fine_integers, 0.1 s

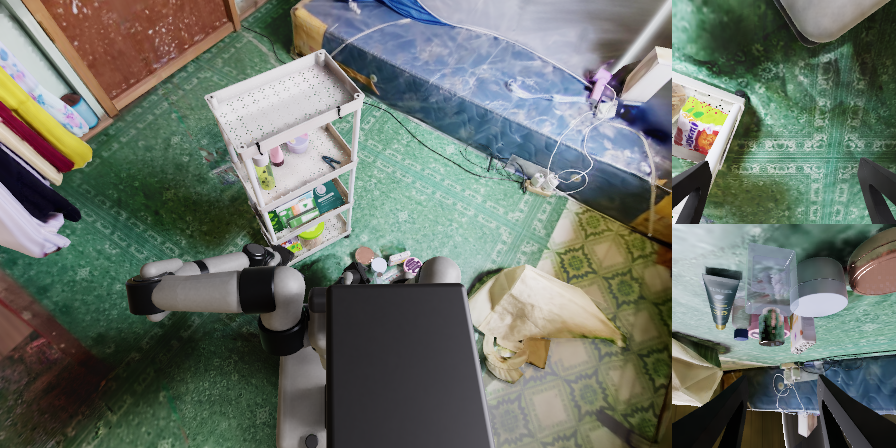R 312 -84 139, 34 -65 -68, 89 45 2, 43. L 245 241 358, 1 3 -100, -83 55 1, 89. Camera -161 43 1494, 46 0 -89, 0 -100 0
31169,-8427,13895,12557,20154,-5255,4308,24524,24060,35819,-14750,27482,359,8925

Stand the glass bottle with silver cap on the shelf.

30925,-8463,13555,12925,20047,-5465,4227,24521,24041,35846,-14742,27486,362,8925
